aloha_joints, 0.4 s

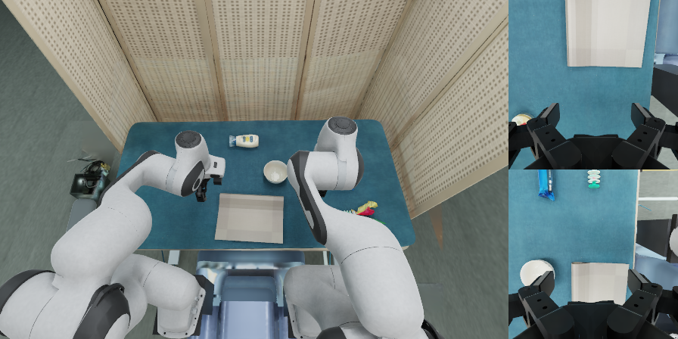R joints 0 -41 1 -152 0 113 45, 337 -245 332, 3 0 -100, -100 -1 -3, 85. L joints -16 -32 0 -158 3 127 27, 345 160 254, 3 4 -100, -100 1 -3, 85. Camera -92 -49 1166, 50 2 -87, 3 -100 -1
[-0.283, -0.552, 0.001, -2.750, 0.054, 2.219, 0.480, 1.00, -0.002, -0.722, 0.010, -2.661, 0.006, 1.971, 0.782, 1.00]

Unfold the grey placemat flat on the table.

[-0.627, -0.327, -0.022, -2.872, 0.109, 2.580, 0.059, 1.00, -0.002, -0.722, 0.010, -2.661, 0.006, 1.971, 0.782, 1.00]
